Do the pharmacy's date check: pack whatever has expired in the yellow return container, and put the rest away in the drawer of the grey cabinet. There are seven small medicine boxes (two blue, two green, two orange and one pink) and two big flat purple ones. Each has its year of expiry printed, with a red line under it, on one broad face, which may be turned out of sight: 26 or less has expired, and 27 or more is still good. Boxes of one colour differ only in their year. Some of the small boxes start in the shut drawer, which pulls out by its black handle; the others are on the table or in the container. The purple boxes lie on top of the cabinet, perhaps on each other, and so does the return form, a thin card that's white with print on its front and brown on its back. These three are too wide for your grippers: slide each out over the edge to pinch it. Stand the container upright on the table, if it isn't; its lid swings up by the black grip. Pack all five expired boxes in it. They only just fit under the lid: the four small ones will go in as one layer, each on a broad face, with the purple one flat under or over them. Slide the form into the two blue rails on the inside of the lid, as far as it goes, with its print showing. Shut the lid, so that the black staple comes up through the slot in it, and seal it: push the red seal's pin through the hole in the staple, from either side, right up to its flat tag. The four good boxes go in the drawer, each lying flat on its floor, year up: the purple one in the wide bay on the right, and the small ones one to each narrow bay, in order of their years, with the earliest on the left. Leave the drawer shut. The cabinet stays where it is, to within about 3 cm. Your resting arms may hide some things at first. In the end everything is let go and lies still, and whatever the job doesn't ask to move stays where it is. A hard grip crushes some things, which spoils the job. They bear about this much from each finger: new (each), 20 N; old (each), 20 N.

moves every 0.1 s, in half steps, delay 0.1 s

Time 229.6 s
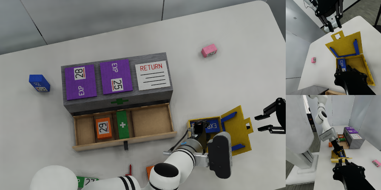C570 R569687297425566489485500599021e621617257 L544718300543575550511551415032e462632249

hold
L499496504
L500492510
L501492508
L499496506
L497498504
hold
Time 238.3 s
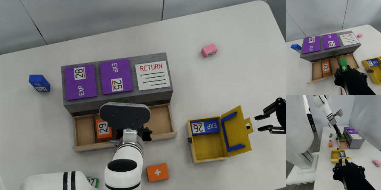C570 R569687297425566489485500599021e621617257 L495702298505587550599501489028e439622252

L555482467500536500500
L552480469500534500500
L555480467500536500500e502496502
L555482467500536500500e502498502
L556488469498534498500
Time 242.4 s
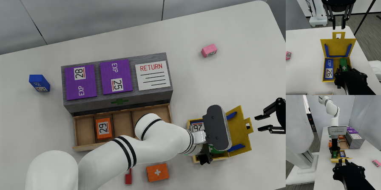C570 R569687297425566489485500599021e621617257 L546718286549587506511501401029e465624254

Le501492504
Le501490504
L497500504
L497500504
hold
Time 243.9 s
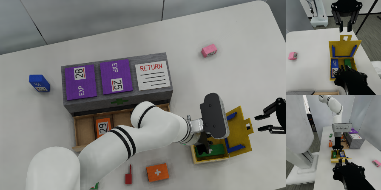C570 R569687297425566489485500599021e621617257 L544715292549587507512501401010e466621255

L504508499500500500495
L504518499
L503522496
L503522496
L504522499
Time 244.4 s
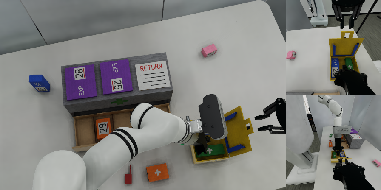C570 R569687297425566489485500599021e621617257 L544718292549587507512501401000e469623254

L505520497
L505512495
L506504491e504494503
L504500489e495490507
L504496490
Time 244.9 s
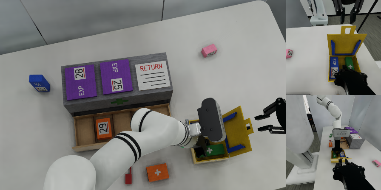C570 R569687297425566489485500599021e621617257 L545722291549587506512500401000e471624253

L501498492
L502500490
L500500490
L499500494
hold
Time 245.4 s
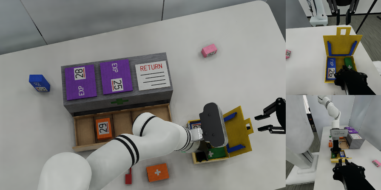C570 R569687297425566489485500599021e621617257 L545722288550587506512500401000e468623254

hold
hold
hold
hold
hold
L492484499
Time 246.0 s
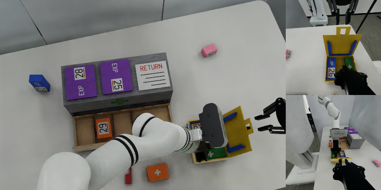C570 R569687297425566489485500599021e621617257 L545722288550587507512501401000e467623254

L482468499
L468450511
L463436516502500502500
L458422521505500507500
L457414523507500507500
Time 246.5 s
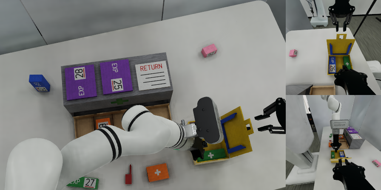C570 R569687297425566489485500599021e621617257 L539710288549587506513500401000e458614259

L454408533509500508500
L449406538508498510500
L446416541508498510500e465442502
L439430544510498512500e466454498
L436456544510496512500
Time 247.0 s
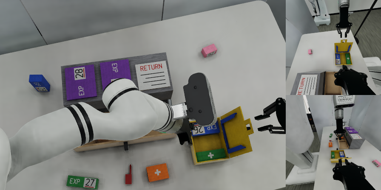C570 R569687297425566489485500599021e621617257 L525687297541590513514508401000e448595262

L440470542510498512500
L447480535508498512500
L445488537508496512500
L438496540508496512500
L436498544510496512500
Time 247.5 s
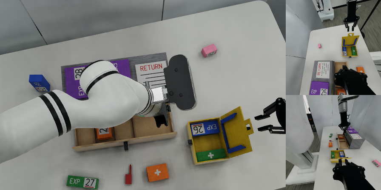C570 R569687297425566489485500599021e621617257 L510682307531593521515517403000e443589261

L458500529507498509500
L459500527505498509500
L447500533507498509500
L436500542508496512500
L456500529507496509500
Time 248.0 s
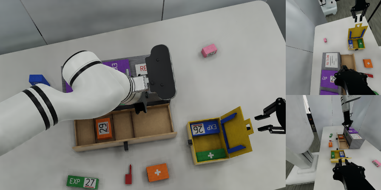C570 R569687297425566489485500599021e621617257 L497682315522594527516524404000e441588260

L459500527507498509500
L447500533508498510500
L436498544508496512500e487510496
L457500527505498509500e490512498
L461502524505496507500
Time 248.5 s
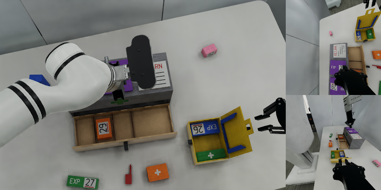C570 R569687297425566489485500599021e621617257 L484682323513593533515531406000e439588259

L450504532507498509500
L436504542510496512500
L459502527507496507500
L459504525505498507500
L447508535506498511500
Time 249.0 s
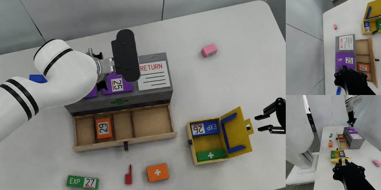C570 R569687297425566489485500599021e621617257 L474682330506592539515537408000e437590259

L441512536508496512500
L466508522505498507500e496520499
L469510517503498507500e496522499
L471514517503498505500
L473514518503498505500
